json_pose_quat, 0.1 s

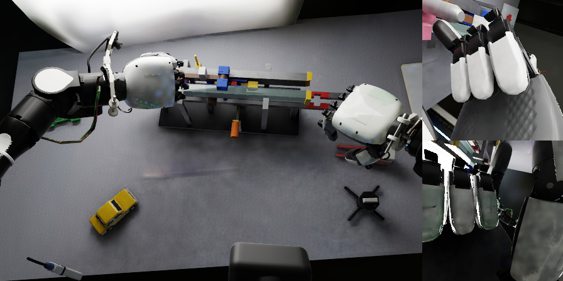R 344 -139 167, -45 54 -72, -73 -68 -6, 29, tips 48 101 69, 50 47 74, 23 76 8, 36 74 -7, 49 74 -22. L 460 221 179, 12 -5 -99, 10 -99 7, 25, tips 27 -105 63, 26 -54 66, 13 -81 2, 28 -79 -10, 44 -78 -23. Camera 142 22 852, 28 12 -95, 7 -99 -11
{"right": {"position": [0.344, -0.139, 0.167], "rotation": [0.174, -0.854, 0.358, 0.335], "gripper": 0.029, "thumb": [0.048, 0.101, 0.069], "index": [0.050, 0.047, 0.074], "middle": [0.023, 0.076, 0.008], "ring": [0.036, 0.074, -0.007], "little": [0.049, 0.074, -0.022]}, "left": {"position": [0.460, 0.221, 0.179], "rotation": [0.030, 0.996, 0.051, 0.060], "gripper": 0.025, "thumb": [0.027, -0.105, 0.063], "index": [0.026, -0.054, 0.066], "middle": [0.013, -0.081, 0.002], "ring": [0.028, -0.079, -0.010], "little": [0.044, -0.078, -0.023]}}

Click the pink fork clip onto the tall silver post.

{"right": {"rotation": [0.173, -0.854, 0.358, 0.335], "gripper": 0.035, "thumb": [0.048, 0.100, 0.069]}, "left": {"position": [0.458, 0.221, 0.179], "rotation": [0.027, 0.997, 0.051, 0.057], "gripper": 0.032, "thumb": [0.027, -0.104, 0.063]}}
